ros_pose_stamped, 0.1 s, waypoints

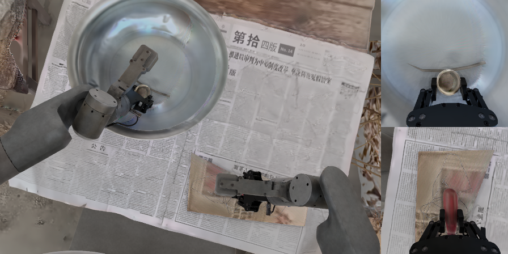R 307 -163 37, -11 47 -88, 98 21 -1, 19. L 455 129 25, 43 -12 -89, -28 -96 -1, 37. Camera 234 -70 1137, 16 5 -99, 31 -95 0
right_pose: {position: {x: 0.3065, y: -0.1634, z: 0.0370}, orientation: {x: -0.611, y: -0.752, z: -0.154, w: 0.196}}
right_gripper: {position: 0.0194}
left_pose: {position: {x: 0.4553, y: 0.1287, z: 0.0246}, orientation: {x: 0.963, y: -0.138, z: 0.229, w: 0.028}}
left_gripper: {position: 0.0367}

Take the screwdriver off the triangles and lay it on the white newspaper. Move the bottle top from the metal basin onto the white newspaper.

right_pose: {position: {x: 0.3063, y: -0.1622, z: 0.0364}, orientation: {x: -0.612, y: -0.749, z: -0.160, w: 0.197}}
right_gripper: {position: 0.0000}
left_pose: {position: {x: 0.4553, y: 0.1269, z: 0.0257}, orientation: {x: 0.962, y: -0.139, z: 0.234, w: 0.032}}
left_gripper: {position: 0.0000}
